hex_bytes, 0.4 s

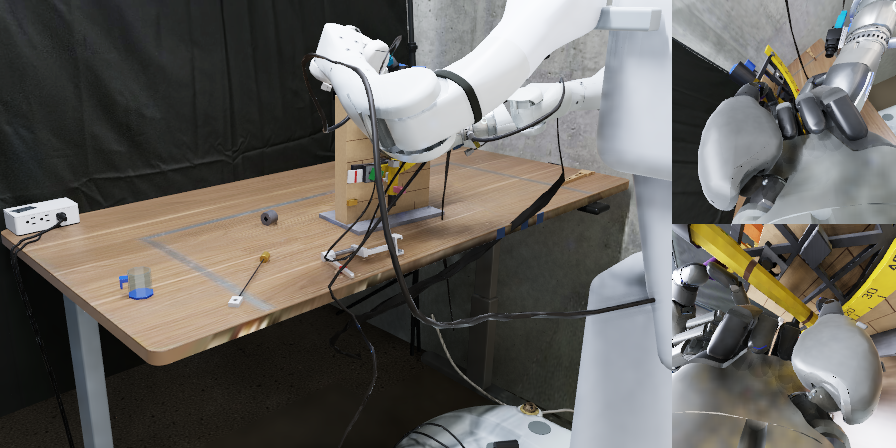R 125 306 1445, -56 -7 83, 82 6 56, 34, tips -83 -141 224, -79 -183 225, -38 -138 130, -17 -140 127, 0 -149 119. L 131 185 1425, 62 -28 73, 16 96 23, 0, tips -46 168 211, -50 174 215, -22 149 125, -2 151 121, 15 158 110. Camera 496, 0 32 95, 100 0 0

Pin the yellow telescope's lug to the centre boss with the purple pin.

8008008008008008009E18008008008008008008008008008008008008008008007D67F880C800800800FFF800800800800800800800800800800800800800800800
